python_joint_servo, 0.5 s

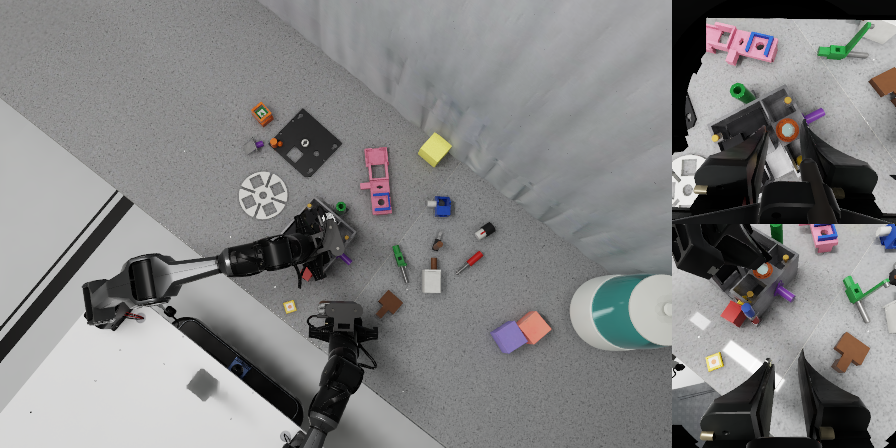R joints 14 79 -57 19 43 -29, 321 -167 85, 47 33 -82, 59 -81 1, 24. L joints -40 122 -119 8 64 -10, 418 -40 93, 46 -20 -86, -55 -83 -10, 35. Camera 274 -165 1503, 13 9 -99, 61 -79 1
right.servo_j([0.238, 1.379, -0.989, 0.338, 0.756, -0.507])
right.gripper.move(0.024)
left.servo_j([-0.700, 2.132, -2.076, 0.147, 1.112, -0.179])
left.gripper.move(0.035)

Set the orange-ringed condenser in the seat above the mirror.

right.servo_j([0.213, 1.408, -1.022, 0.364, 0.786, -0.571])
right.gripper.move(0.023)
left.servo_j([-0.694, 2.132, -2.072, 0.134, 1.096, -0.192])
left.gripper.move(0.000)
